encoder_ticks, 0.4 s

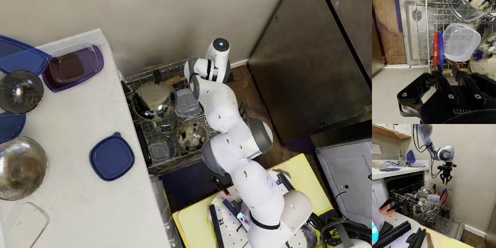R joints 18 50 -29 -93 40 132 -25, 672 -71 -125, 0 10 -100, 10 99 10, 29. Camera 276 224 1160, 17 -8 -98, -41 -91 0
2249,2622,1714,995,2504,3553,1765,29

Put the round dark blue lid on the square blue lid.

2240,2664,1725,1038,2505,3560,1781,28
